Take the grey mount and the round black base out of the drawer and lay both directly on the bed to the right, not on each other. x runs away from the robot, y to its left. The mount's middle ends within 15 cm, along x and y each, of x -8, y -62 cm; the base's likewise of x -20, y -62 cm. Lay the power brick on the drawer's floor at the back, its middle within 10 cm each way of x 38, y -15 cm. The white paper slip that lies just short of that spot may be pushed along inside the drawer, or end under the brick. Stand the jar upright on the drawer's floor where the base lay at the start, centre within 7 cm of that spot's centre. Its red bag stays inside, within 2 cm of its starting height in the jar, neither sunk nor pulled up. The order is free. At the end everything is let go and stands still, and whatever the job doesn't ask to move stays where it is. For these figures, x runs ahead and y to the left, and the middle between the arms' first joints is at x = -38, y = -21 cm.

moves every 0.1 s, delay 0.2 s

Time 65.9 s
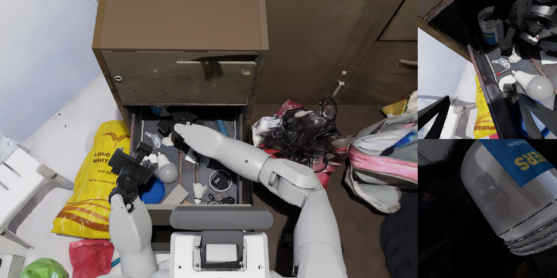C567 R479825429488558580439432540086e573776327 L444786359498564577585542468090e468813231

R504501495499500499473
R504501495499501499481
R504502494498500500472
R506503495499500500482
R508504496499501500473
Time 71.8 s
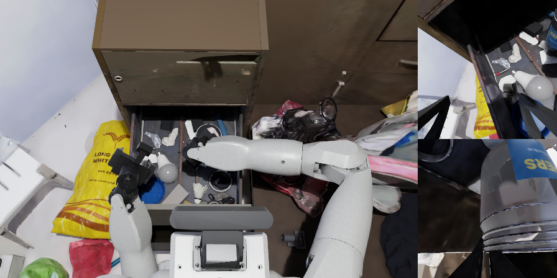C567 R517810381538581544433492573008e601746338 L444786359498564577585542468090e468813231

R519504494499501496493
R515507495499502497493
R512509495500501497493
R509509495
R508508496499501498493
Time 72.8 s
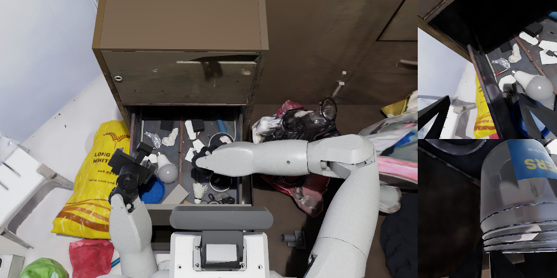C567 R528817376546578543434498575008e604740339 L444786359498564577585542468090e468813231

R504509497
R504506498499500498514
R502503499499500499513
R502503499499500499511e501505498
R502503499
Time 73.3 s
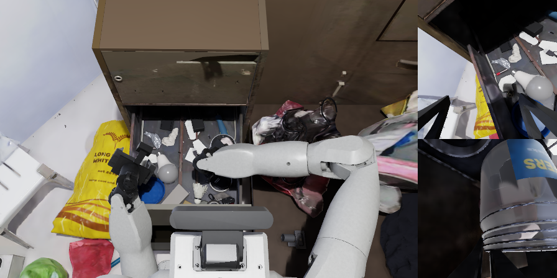C567 R529819375547577543434498575018e604741338 L444786359498564577585542468090e468813231

R502504498
R503504497
R501502498
hold
hold
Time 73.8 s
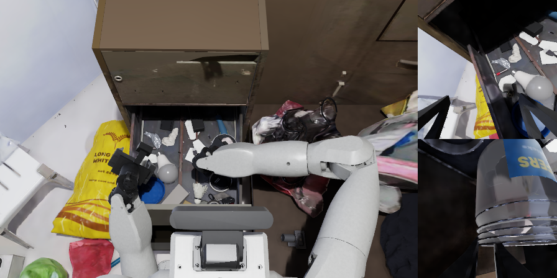C567 R528818376546577543434497575019e605741338 L444786359498564577585542468090e468813231

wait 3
R498492499498500502511
R497484498496500504511
R495468493493501508521
R492454487490500512516
R493447483490499513516
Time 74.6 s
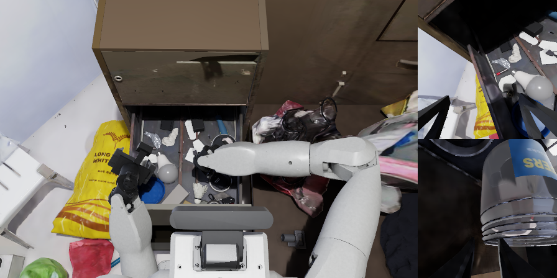C567 R528814373544582537435501576036e608740337 L444786359498564577585542468090e468813231

R497450480490500512509
R499466483492500508504
R500478489495500505500
R500489495498500503500
R500496497e503492500
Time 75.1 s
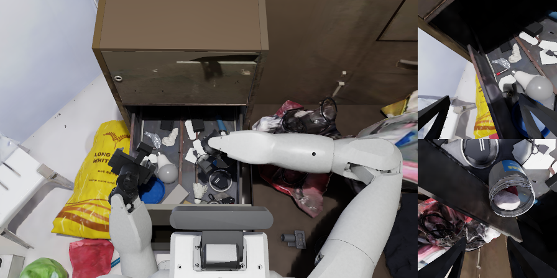C567 R525792367527593524435499576052e616734335 L444786359498564577585542468090e468813231

Re501493501
hold
R499498501
R499498501
hold
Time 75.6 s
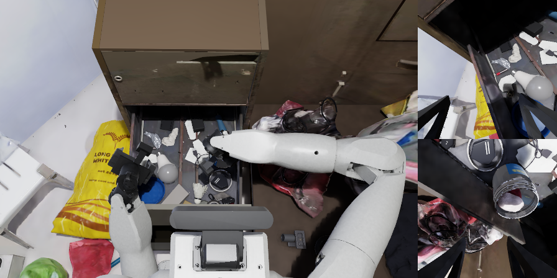C567 R525793365527594522435501576052e617732334 L444786359498564577585542468090e468813231

hold
hold
hold
hold
hold
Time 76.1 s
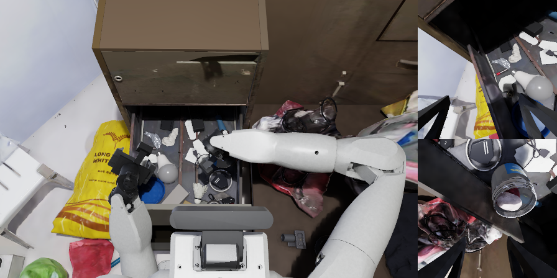C567 R525792365526594522435501576052e617732335 L444786359498564577585542468090e468813231

hold
hold
hold
hold
hold
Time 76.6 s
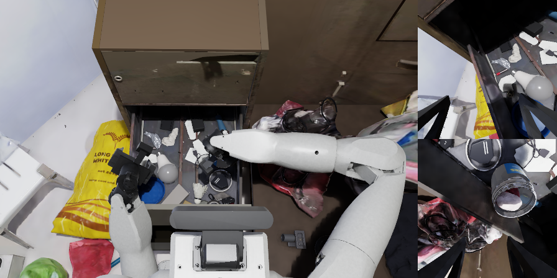C567 R525792365526594522435501576052e617732335 L444786359498564577585542468090e468813231

hold
hold
hold
hold
hold
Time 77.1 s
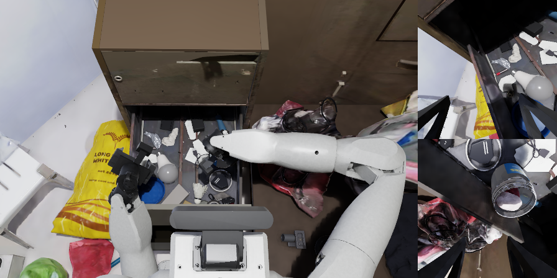C567 R525792365526594522435501576052e617732335 L444786359498564577585542468090e468813231

done
